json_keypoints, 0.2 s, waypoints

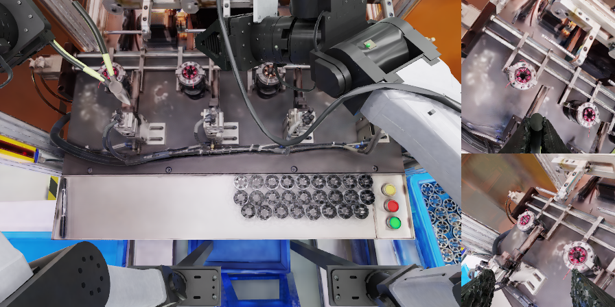R 421 118 277, 38 80 -47, 58 -60 -55, 56. L 405 360 314, 54 4 -84, 47 -85 26, 9. Camera 151 86 636, 23 1 -97, 0 -100 -2
{"right": {"points": [375.6, 22.0, 333.5, 398.5, 140.4, 297.6, 442.8, 94.9, 256.1]}, "left": {"points": [340.3, 355.1, 415.1, 411.8, 347.4, 317.9, 398.0, 372.3, 310.3]}}

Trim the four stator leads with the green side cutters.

{"right": {"points": [386.5, 41.6, 336.1, 403.9, 163.5, 310.5, 452.3, 124.1, 267.5]}, "left": {"points": [384.2, 365.0, 422.0, 466.3, 358.6, 334.2, 460.0, 376.9, 329.2]}}
